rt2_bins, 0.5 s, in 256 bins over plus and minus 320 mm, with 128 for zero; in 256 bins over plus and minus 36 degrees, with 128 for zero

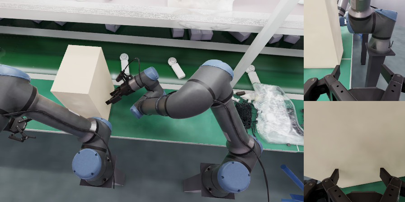R 375 312 97, -30 81 -51, 86 0 -50, 88. L 155 607 148, 0 -94 -34, -100 0 0, 88. Camera -91 40 1015, 46 2 -89, 8 -100 2

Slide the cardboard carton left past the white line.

0 128 140 130 128 128 128 0 128 128 128 128 128 128 0
